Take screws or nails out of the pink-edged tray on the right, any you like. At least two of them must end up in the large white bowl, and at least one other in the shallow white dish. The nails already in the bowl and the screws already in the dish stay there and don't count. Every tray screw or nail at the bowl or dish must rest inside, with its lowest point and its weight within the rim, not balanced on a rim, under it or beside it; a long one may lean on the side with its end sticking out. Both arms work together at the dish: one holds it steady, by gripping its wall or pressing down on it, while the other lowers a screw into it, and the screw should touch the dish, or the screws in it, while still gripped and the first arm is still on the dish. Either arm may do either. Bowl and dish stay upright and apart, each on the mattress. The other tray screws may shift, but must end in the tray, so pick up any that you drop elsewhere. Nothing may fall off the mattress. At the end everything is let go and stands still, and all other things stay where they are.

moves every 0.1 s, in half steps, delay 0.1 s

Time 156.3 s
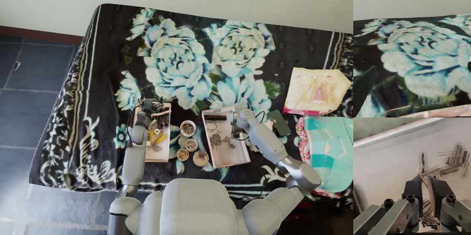C567 R580815354504600500489501401012e625730274 L462781407520530593598500479101e436777249

R496498500
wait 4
R502520500500496500500
R506540499500494500500
R510550495
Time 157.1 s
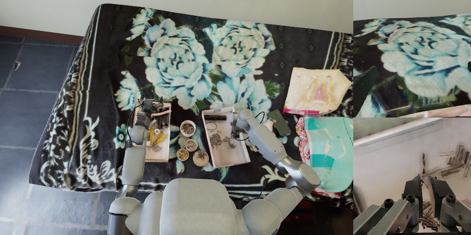C567 R580818354503600501491501400012e624732274 L462781407520530593598500479101e436777249

R507548493498498498500
R504534496
R502520498e491522491
R504508500502500500488e493518491
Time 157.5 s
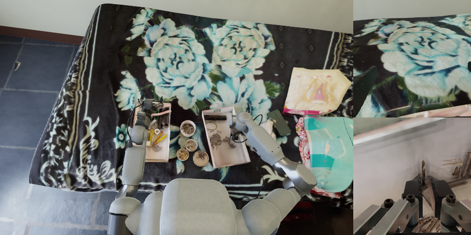C567 R581825353503600500492500400012e623734273 L462781407520530593598500479101e436777249

R502506498500500502488
R502504496498500500495
R502504496
R502504496
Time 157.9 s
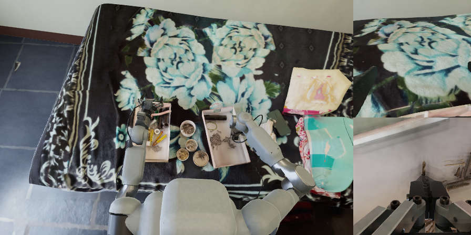C567 R581825354503600500492501400004e622736273 L462781407520530593598500479101e436777249

R502504498
R502478498
R502452498
R503434506
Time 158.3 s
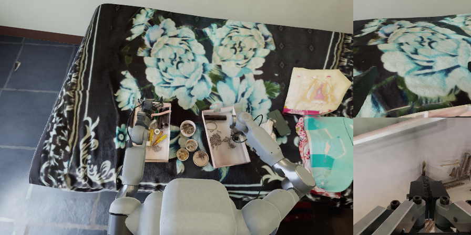C567 R581824352503600499492499400004e623736273 L462781407520530593598500479101e436777249

R501432508
R499458508
R497482508
R498496504
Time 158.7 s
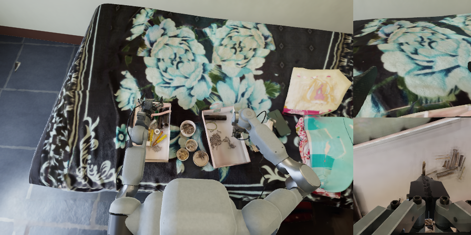C567 R581814353503600500492500400004e625732273 L462781407520530593598500479101e436777249

R500496504
R500496502
R500496502
R500496502
R500496504
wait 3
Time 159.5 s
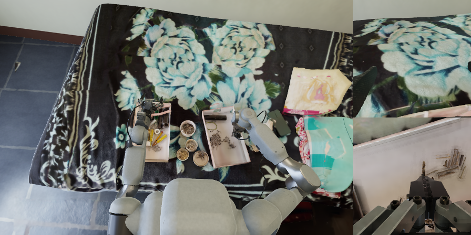C567 R581813353503600500492500400004e625732274 L462781407520530593598500479101e436777249

hold
R486492501500494500497
R472486505500490500497
R451480513502484500497
R437476514500480500497
R439476512500480500497
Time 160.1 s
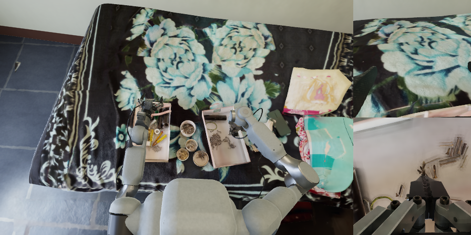C567 R574810355503600500500500400004e623730277 L462781407520530593598500479101e436777249

R441486516502482498497
R435494515500480498497
R427496513500478500497
R461498510500488500497
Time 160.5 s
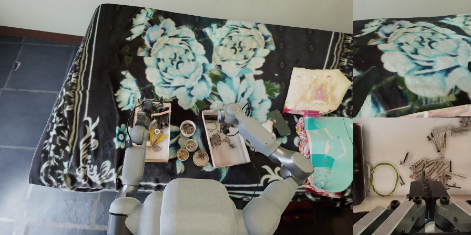C567 R560807358503600501514501401004e618727286 L462781407520530593598500479101e436777249

R461502508500488500497
R445502514500484498497
R427500515500480498497
R459500510500488500497
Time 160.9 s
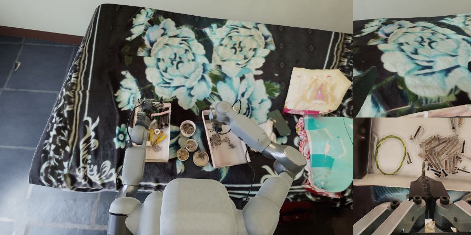C567 R549807360503600501525501403004e612727293 L462781407520530593598500479101e436777249

R461502510500488500497
R445504514500482498497
R425502516500478500497
R459502510500488500497
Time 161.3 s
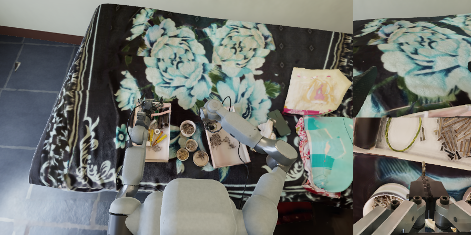C567 R538807363503600502536501407004e605727299 L462781407520530593598500479101e436777249

R463502512500490498497
R445504516500484498497
R429504515500480500497
R463506510500488500497
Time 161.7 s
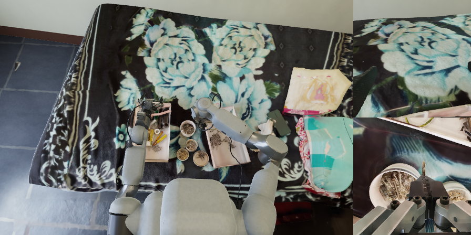C567 R525807365502600501548500412004e596727305 L462781407520530593598500479101e436777249

R473512509502490500497
R469516511502488498497
R465516508500488498497
R475514507500492500497
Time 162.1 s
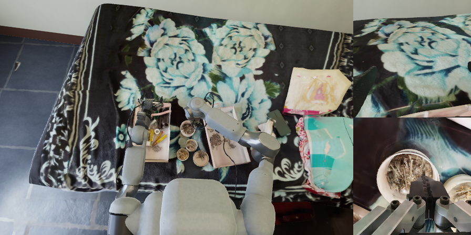C567 R519809367502600502554500416004e590728308 L462781407520530593598500479101e436777249

R483512508500494500497
R484510504
R488512503500496500497
R490512503502494500497
